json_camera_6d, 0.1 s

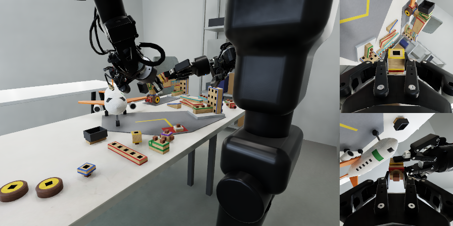R -9 -146 738, -96 28 -3, -3 -22 -98, 31. L -48 -124 730, 25 8 97, -52 -83 20, 32. Camera 296, 0 -96 -29
{"right": {"position": [-0.009, -0.146, 0.738], "rotation": [0.277, 0.936, -0.216, -0.030, -0.216, -0.976], "gripper": 0.031}, "left": {"position": [-0.048, -0.124, 0.730], "rotation": [-0.820, 0.548, 0.166, -0.515, -0.833, 0.202], "gripper": 0.032}}

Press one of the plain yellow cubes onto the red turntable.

{"right": {"position": [-0.010, -0.144, 0.737], "rotation": [0.291, 0.930, -0.223, -0.038, -0.222, -0.974], "gripper": 0.000}, "left": {"position": [-0.041, -0.127, 0.731], "rotation": [-0.820, 0.542, 0.182, -0.508, -0.837, 0.203], "gripper": 0.000}}
